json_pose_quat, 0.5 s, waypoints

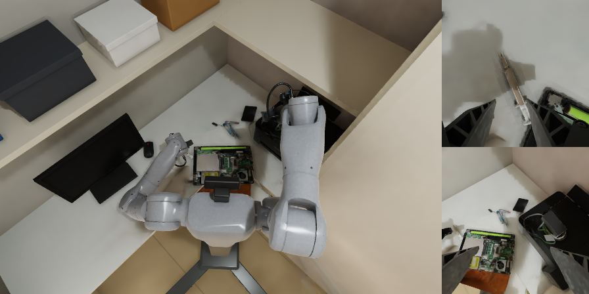R 354 -189 544, 56 10 -82, 18 -98 0, 82. L 423 231 79, 37 9 -93, 51 -85 12, 36. Camera -196 -3 1317, 47 2 -88, 4 -100 0
{"right": {"position": [0.354, -0.189, 0.544], "rotation": [0.027, -0.951, -0.085, -0.297], "gripper": 0.082}, "left": {"position": [0.423, 0.231, 0.079], "rotation": [0.007, 0.943, 0.270, 0.192], "gripper": 0.036}}

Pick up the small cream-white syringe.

{"left": {"position": [0.433, 0.236, 0.071], "rotation": [-0.068, 0.909, 0.389, 0.134]}}
